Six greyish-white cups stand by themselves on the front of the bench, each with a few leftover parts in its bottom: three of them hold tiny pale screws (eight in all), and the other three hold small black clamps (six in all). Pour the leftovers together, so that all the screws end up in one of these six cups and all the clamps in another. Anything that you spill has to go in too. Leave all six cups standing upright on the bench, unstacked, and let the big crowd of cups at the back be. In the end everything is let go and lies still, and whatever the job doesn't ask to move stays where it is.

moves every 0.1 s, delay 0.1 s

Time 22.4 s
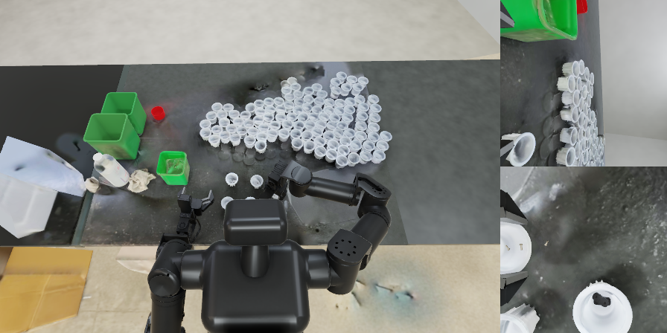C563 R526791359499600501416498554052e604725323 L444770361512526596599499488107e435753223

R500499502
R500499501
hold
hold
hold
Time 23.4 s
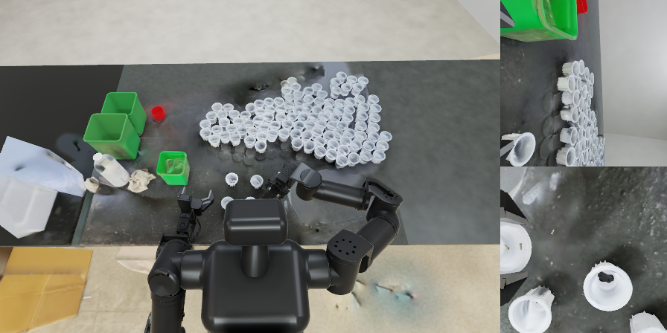C563 R525784362480597514424476560052e612724316 L444770361512526596599499488107e435753223

R496485507508507514490
R495488509508507514490
R494490512508507514490
R493493512508507514490
R493495514508507514490
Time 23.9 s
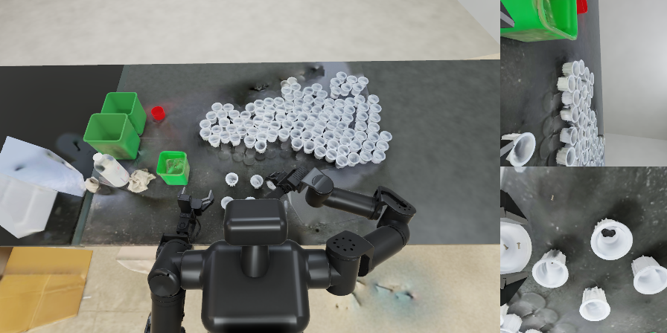C563 R521777368458584533442447562052e618724308 L444770361512526596599499488107e435753223

R492498513507507514490
R493499514507507514490
R493500514507507514490
R495500513507506512490
R497501508504504508490
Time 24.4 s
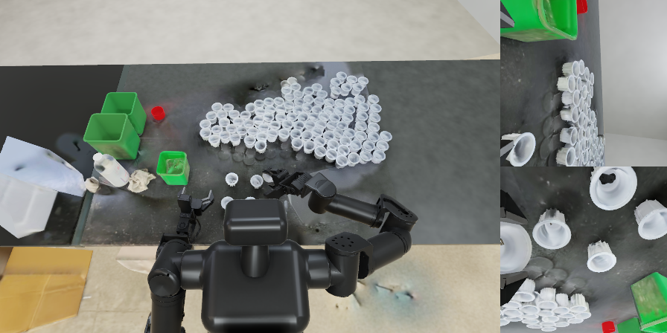C563 R517775376443565550467426558052e620728303 L444770361512526596599499488107e435753223

R497501506503503507490
R496499507504503508490
R496501506503503507490
R497501505502503505490e496510495
R498501503502502503490
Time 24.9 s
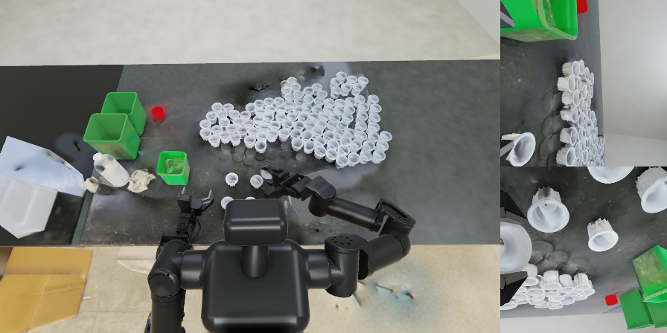C563 R515774379438554557479419555052e619731300 L444770361512526596599499488107e435753223

R498500504503503505490
R498499505504504508490
R497501505504504509490
R498502503503503506490
R500502500
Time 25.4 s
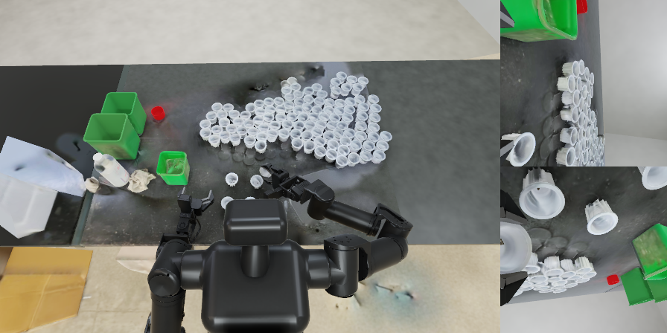C563 R513774381436543564492414550052e618734298 L444770361512526596599499488107e435753223

hold
hold
hold
hold
R494503502506496495490
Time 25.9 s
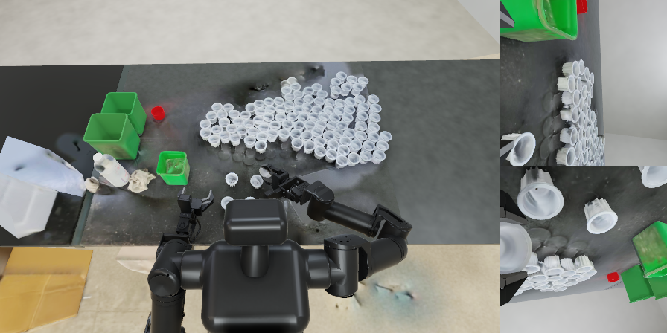C563 R513774381436542564493414550052e617735298 L444770361512526596599499488107e435753223

R487505504511493489490
R483507503511492487490
R484505503511492488490
R490504503506495493490
R492504502507495492490
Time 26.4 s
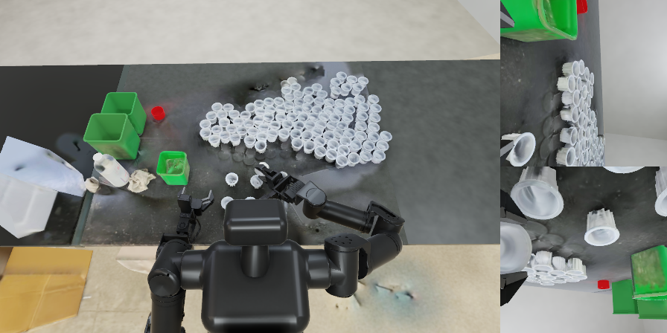C563 R507776383436542564472409532052e614736302 L444770361512526596599499488107e435753223

R492503502510493489490
R493503501506495493490
R496501500507495492490
R497501498511492489490
R497501497512491488490
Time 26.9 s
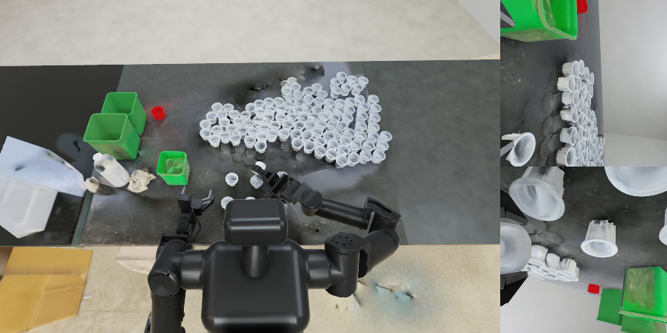C563 R504777383436542564454412511052e613735306 L444770361512526596599499488107e435753223

R499501498512492487490
R499501498512492487490
R499502498512492487490
R499503498512492487490
R499502498512492487490
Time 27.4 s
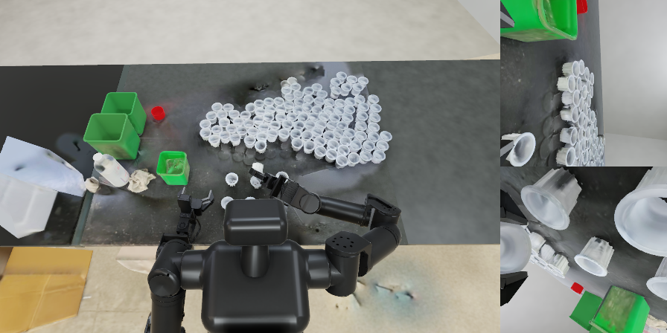C563 R503777381435542564435426483052e613732308 L444770361512526596599499488107e435753223

R500503499512492487490
R500503499512492487490e500499502
R500502500507496492490e499501500
R501500501
hold
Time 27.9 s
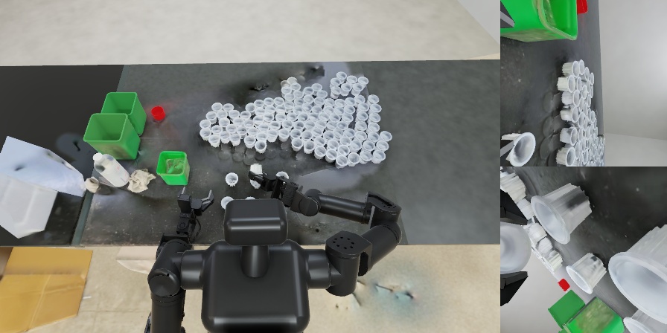C563 R503778381436542564427441466052e614731309 L444770361512526596599499488107e435753223

hold
R504497497495503505490
R507494494489507511490
R510494490488508513490
R512496488488507513490
R513498487487507512490
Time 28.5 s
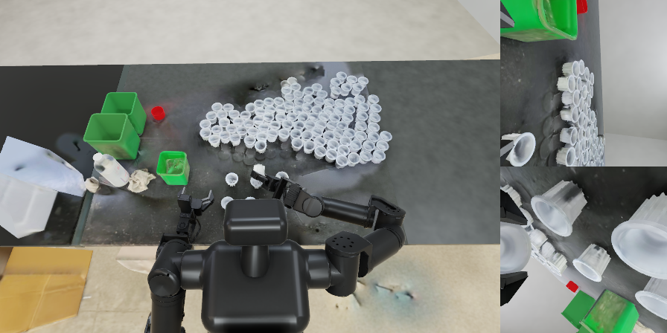C563 R507776378435542563436425485052e617731304 L444770361512526596599499488107e435753223

R513498488487508512490
R513499488488507512490
R513500488488507512490
R514501488487508512490
R513501487487508513490
